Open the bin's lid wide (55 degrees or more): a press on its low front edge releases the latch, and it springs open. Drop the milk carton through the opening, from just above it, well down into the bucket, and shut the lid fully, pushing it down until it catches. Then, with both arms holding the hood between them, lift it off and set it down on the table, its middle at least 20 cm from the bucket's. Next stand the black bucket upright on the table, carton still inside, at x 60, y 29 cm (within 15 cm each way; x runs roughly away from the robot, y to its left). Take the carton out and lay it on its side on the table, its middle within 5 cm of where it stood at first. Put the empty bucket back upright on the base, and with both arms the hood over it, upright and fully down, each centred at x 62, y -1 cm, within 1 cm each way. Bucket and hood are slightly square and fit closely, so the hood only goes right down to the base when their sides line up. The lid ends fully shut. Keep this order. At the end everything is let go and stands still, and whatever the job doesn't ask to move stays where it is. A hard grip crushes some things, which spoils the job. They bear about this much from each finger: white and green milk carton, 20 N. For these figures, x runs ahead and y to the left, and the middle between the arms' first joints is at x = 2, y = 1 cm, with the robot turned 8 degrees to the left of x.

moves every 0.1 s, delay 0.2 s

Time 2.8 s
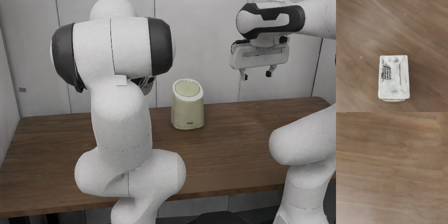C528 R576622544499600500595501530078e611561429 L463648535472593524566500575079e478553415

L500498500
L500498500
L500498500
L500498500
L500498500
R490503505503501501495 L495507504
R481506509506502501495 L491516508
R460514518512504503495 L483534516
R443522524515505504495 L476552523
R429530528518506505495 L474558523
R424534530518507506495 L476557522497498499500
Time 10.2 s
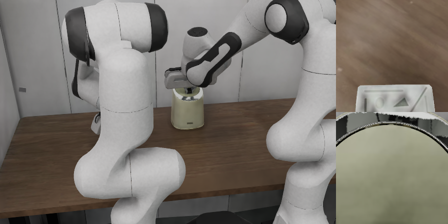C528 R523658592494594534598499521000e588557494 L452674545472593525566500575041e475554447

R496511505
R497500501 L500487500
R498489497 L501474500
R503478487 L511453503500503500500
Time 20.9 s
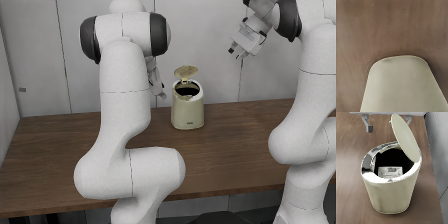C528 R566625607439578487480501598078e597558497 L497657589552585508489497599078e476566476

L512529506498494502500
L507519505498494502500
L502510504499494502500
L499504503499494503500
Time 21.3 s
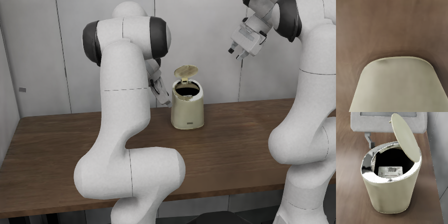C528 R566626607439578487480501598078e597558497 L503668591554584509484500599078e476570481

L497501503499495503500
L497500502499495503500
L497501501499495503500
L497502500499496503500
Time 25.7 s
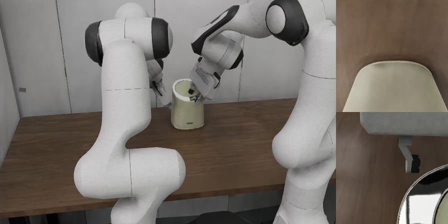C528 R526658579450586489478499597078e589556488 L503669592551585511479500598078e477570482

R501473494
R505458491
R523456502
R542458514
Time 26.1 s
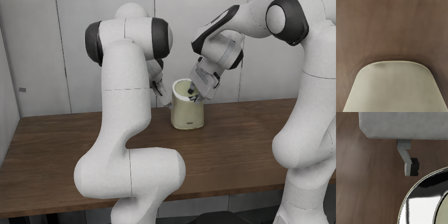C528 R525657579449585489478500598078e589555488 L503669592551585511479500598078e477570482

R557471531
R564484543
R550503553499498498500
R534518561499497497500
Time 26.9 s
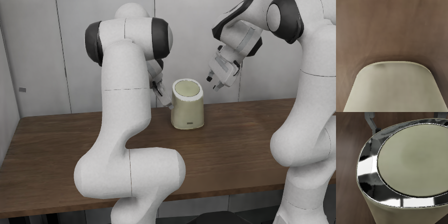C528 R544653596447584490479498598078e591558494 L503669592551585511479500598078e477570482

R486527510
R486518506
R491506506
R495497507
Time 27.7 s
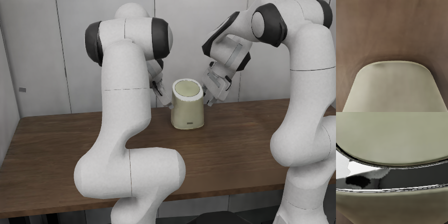C528 R540670599450585487477501597078e585564506 L503669592551585511479500598078e477570482

R500492506
R501494504
R502497502
R502499500
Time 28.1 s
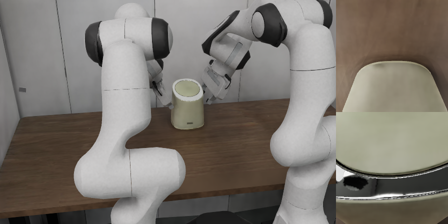C528 R539669601449585488477500597078e585564506 L503669593551585511479500598078e477570482

R502500499
R502500498
R501500498
R501500498
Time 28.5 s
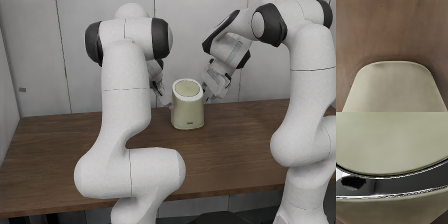C528 R539668602449585489478499597078e585564507 L503669593551585511479500598078e477570482

R500500498
R500500498
hold
hold
hold
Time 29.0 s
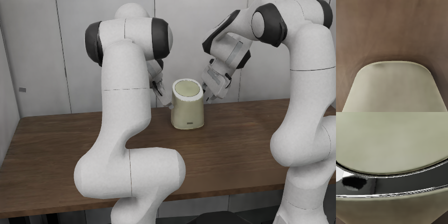C528 R539668602449585488477500597078e586564506 L503669593551585511479500598078e477570482

R499495499 L501494500500499499500
R498491499 L502487501500498500500
R495492499 L504487502
R492492498 L507489501
R489493498 L509492500
R487495497 L511495499
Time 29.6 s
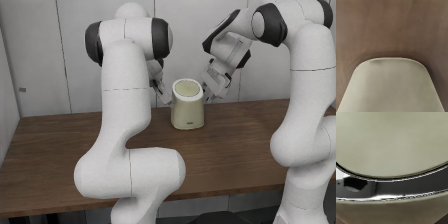C528 R539668601449585488477500597078e586564506 L503668594552585512478500598078e477570482

R485495496 L511496498
R485496496 L511497499
R486496497 L510497500
R487496498 L510497500
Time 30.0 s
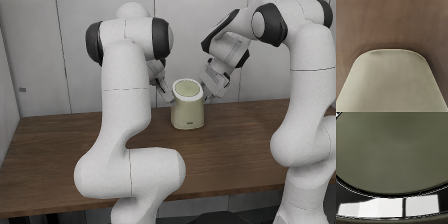C528 R537667601448585487476500597078e585564506 L506667594552585512478500598078e477570482

R487496498 L509497500
R487496498 L509497500
R488496498500500500495 L509497500500498500495
R488496498500500500495 L508497500500498500495
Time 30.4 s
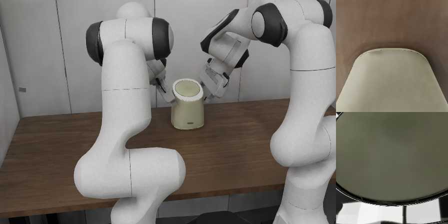C528 R537667601448585487477500597078e585564506 L506667594552585511478500598078e477570482

R489496497500499500495 L508497501500498500495
R489496497 L509496499
R491497497500499500495 L508496499500498499495
R491497498500499500495 L508496499500498499495
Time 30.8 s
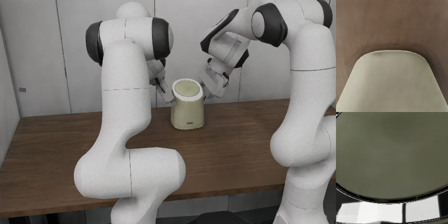C528 R537667601448585488478500597070e585564506 L505667594551585511479500598071e477570482

R491497497 L507496499501498499495
R492497497 L506496498
R493497497 L506496498
R493497497 L506496498
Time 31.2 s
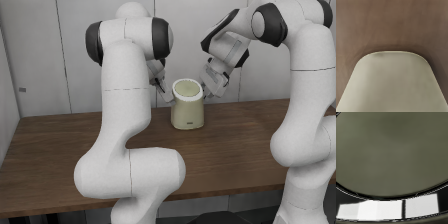C528 R537667601448585488478500598063e585564506 L505667594551585510479501598063e477570482

R493497497 L506496498
R493497497 L506496498
R493497497 L506496498
R493497497 L506496498
R493497497 L507496498
R493498497 L507496498
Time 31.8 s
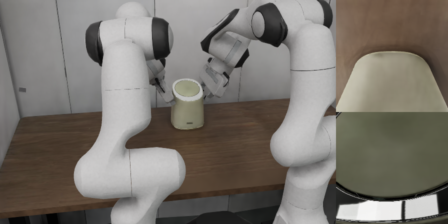C528 R537667601448585488478500597063e585564506 L505667594551585511478500598063e477570482

R494498497 L507496498
R494498497 L508496498
R494499497 L508496498
R494499497 L508496498
R494499497 L508496498
R494499497 L508496498
R494499497 L508496498
R494499497 L508496498
R494499497 L508496498
R494499497 L508496498
R492487494 L511485496499500498500
R490476491 L514474495499501498500
R491464490 L514462493
R492456488 L514454492
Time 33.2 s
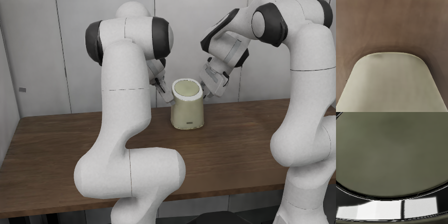C528 R537666601448585488478500597063e585564506 L505666594550586512477499597063e477570481

R494469493 L511467495
R495486498 L508484500
R495499499498499498500 L508497501
R495507499497499498500 L508504501
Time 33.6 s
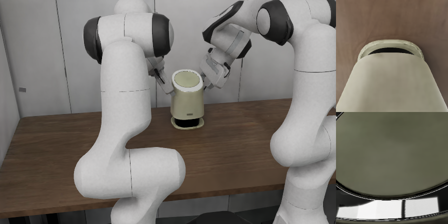C528 R537655601447584489477498597063e587561501 L505656593551585514477498597063e477566477

R495508499497499498500 L508504501
R495507500498499498500 L508503502
R496506500498499498500 L508502502
R496505501498499498500 L508502502
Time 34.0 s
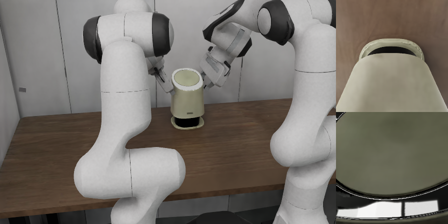C528 R537654600447584489477498597063e588560500 L505655593551585514477499597063e477566476

R495505501498499498500 L508502502
R495505501498499498500 L508502502
R496505501498499498500 L508502502
R496505501498499498500 L508502502
R495505501498499498500 L508502502
R495505501498499498500 L508502502
R496505501498499498500 L508502503
R496505501498499498500 L508502503
R494496499498499498500 L512492502
R493487498498498498500 L515483501
R494473498498498498500 L516468501498501500500
R494461497498499498500 L516456501
R494450496 L516444501
R493443495 L515437500
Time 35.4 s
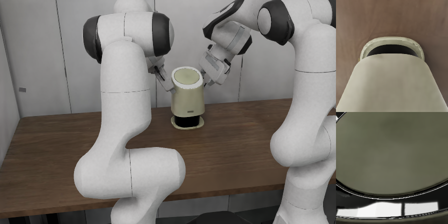C528 R537651601448584488475498597063e588560500 L505652593551585513476499597063e478565475

R493440494 L514435500
R492440494 L513436500
R494449481498501498500 L515446487
R496459468498501498500 L518455474
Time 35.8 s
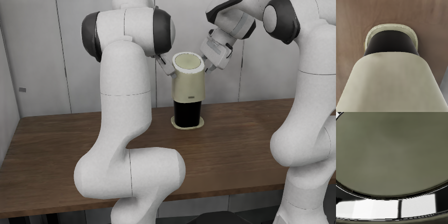C528 R537635601448584488474498597063e591558495 L505635592551585514476499597063e478562469

R499478449497501498500 L521474455
R502493434498501498500 L523489440
R504505421498501498500 L525501428
R505511415 L526505421
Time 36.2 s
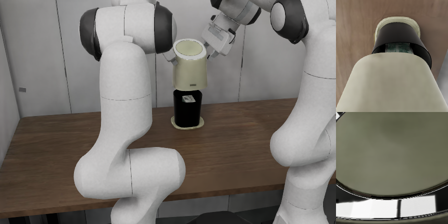C528 R538622595447584487474499597063e594555487 L506623587551585513476499597063e479558461

R506512414 L527505420
R506512414502501498500 L527503420501501497500
R506518417502501498500 L526508423502501497500
R505523419503502498500 L526513426503501497500
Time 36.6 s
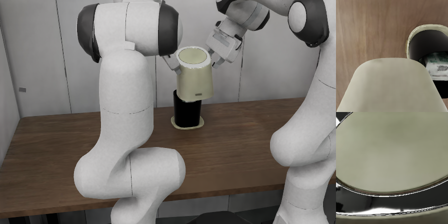C528 R540623578447583484474502596063e599552473 L509624569549586510476502597063e482553447

R504537431502502498500 L524526438504502497500
R502548441502502498500 L522537449504502497500
R499559459502502498500 L519548466503502496500
R496566473 L516554480502502496500
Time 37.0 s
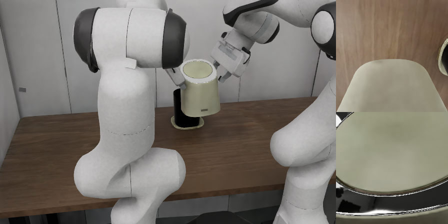C528 R544629555448584484473502596063e606553454 L513631546549587510475502597063e484552427

R494568485 L514557492502502496500
R493569492 L514559499502503496500
R496564499 L511555505501503497500
R498559504 L508551508501503497500
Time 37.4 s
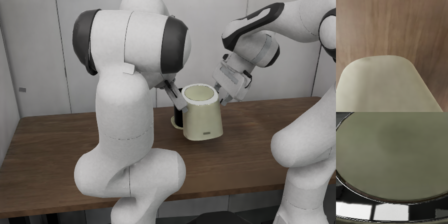C528 R545646546449585486474501597063e608553451 L514647537549586512474501597063e485552424

R498548505 L508540510501503497500
R498538506 L508530510501503497500
R498528504 L508521509501503497500
R498522504 L509515509501503497500
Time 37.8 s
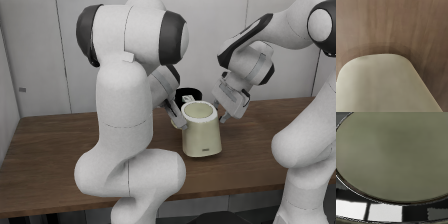C528 R545661546449585485474501597063e604552460 L514662537549586512475501597063e484552434

R498519503 L509512508502503497500
R499518503 L509512508502503497500
R499516503 L509510507502503497500
R499513502 L509508507501503498500
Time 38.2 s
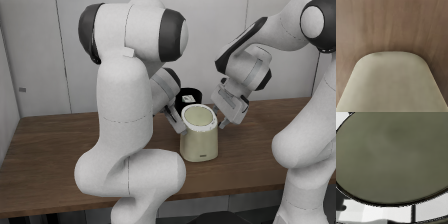C528 R545666546449585485474501597064e602552464 L513667537549586512474501597063e484552438

R499513502 L509508506501503498500
R499513502 L509508506500503498500
R499513502 L509508506500503498500
R499513502 L509508506500503498500
R499513501 L509508506500503498500
R499513501 L509508506500503498500
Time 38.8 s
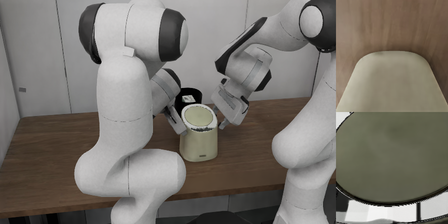C528 R545666547448584486474501597064e602552465 L513667538550586513474500597063e484552439

R499512501 L509507505500503498500
R499511500 L509507505500503498500
R499511500 L509507504500503498500
R499510500 L509507504500503498500
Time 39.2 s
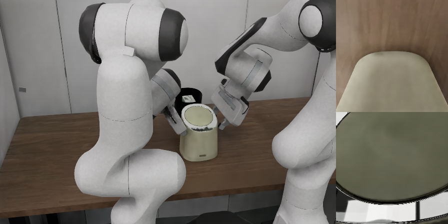C528 R545667547448584486475500597064e602552466 L513667538550586513474500597063e484552439

R499510500 L509507504500503498500
R499510500 L509507504500503498500
R499510500 L509507504500503498500
R499510500 L509507504500503498500
R499510500 L509507504500503498500
R499510500 L509507504500503498500
R499510500 L509507504500503498500
R506509502 L502506501500503498500
R514508504 L494505499500503498500
R520503507500502498495 L486504496499503498500
R525497510500503497495 L479503494499503499500
R530476516501508493495 L470489492499507501500
R534456522502513489495 L464476491499511505500
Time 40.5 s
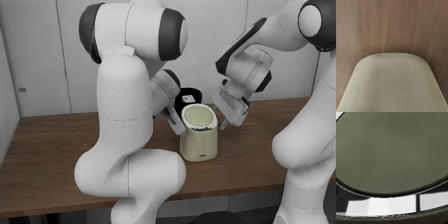C528 R545668547448584486475501597061e602552466 L513668538550586513475500597063e484552440

R532437529501522486495 L453454490499517509500
R528425533501528484495 L444436490500520513500
R518436533498534484495 L436432490502526515500
R509453533496538484495 L431437489503531517500
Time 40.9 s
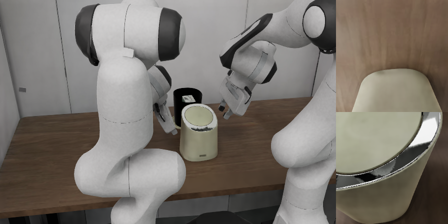C528 R552658554455589492489503599048e603552461 L505664537547588506486500599063e483552436

R500474534493540485500 L431454489505536517500
R495490536491540486495 L432469490505540516500
R492498540490541487495 L434481492505541516500
R491501545489541487500 L435486493505542515500
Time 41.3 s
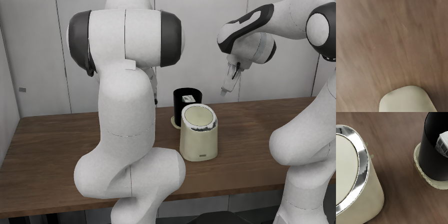C528 R551643562465594504527506596040e602552455 L487646536532595500517494598063e482552426

R490502548490541487500 L435487493505542515500
R489501550490541488500 L435486493505542515500
R489500549489542488500 L436485492504540515500
R489499548489542488500 L438485492504538515500
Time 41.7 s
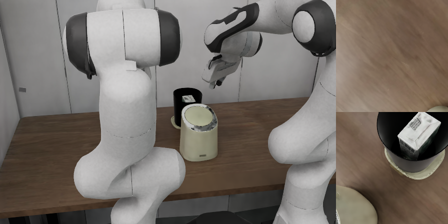C528 R544642571477597506564511576036e596552463 L471643536517599498556492582063e481552425

R491498547490540488500 L450487492503529512500
R492497546491538489500 L461489492502521509500
R498498539493529491500 L473491491501513506500
R503498532495522492500 L480493491500508505500
